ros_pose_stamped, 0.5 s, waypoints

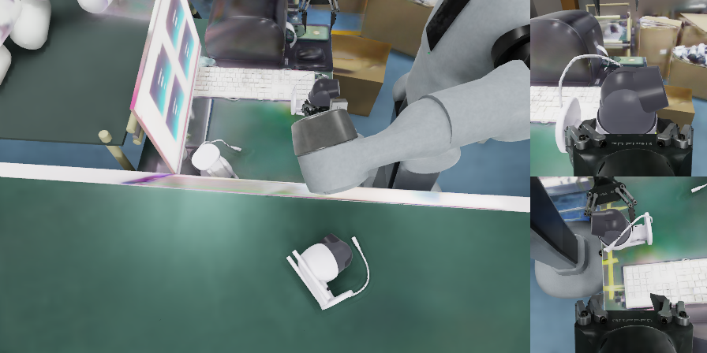R 299 -276 227, -8 30 -95, 99 -7 -10, 71. L 275 -121 95, 10 -88 -47, -99 -10 -3, 87. Camera 399 600 947, 3 -46 -89, -100 -7 0
right_pose: {position: {x: 0.2994, y: -0.2763, z: 0.2269}, orientation: {x: -0.726, y: -0.670, z: -0.073, w: 0.137}}
right_gripper: {position: 0.0709}
left_pose: {position: {x: 0.2746, y: -0.1206, z: 0.0951}, orientation: {x: 0.631, y: -0.581, z: 0.389, w: 0.335}}
left_gripper: {position: 0.0868}

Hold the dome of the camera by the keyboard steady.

right_pose: {position: {x: 0.2994, y: -0.2763, z: 0.2268}, orientation: {x: -0.727, y: -0.669, z: -0.073, w: 0.136}}
right_gripper: {position: 0.0700}
left_pose: {position: {x: 0.2737, y: -0.1286, z: 0.0868}, orientation: {x: 0.636, y: -0.573, z: 0.385, w: 0.345}}
left_gripper: {position: 0.0696}
